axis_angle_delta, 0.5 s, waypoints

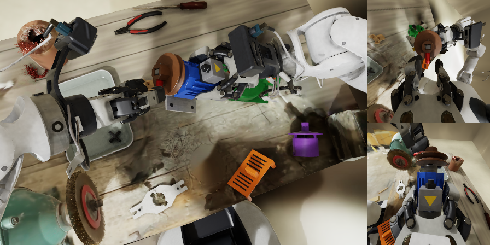R 506 11 247, 13 96 -26, 99 -13 3, 65. L 482 99 301, 19 -83 -53, -37 -56 74, 30. Camera 344 107 703, 19 -11 -98, -31 -95 4

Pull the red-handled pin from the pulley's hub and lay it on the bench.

right position: 0.0 0.0 0.0; rotation: 0.60 0.26 0.75 0.1; gripper: 2.4
left position: 0.3 -0.8 -0.9; rotation: -0.10 -0.81 -0.58 1.9; gripper: 0.0
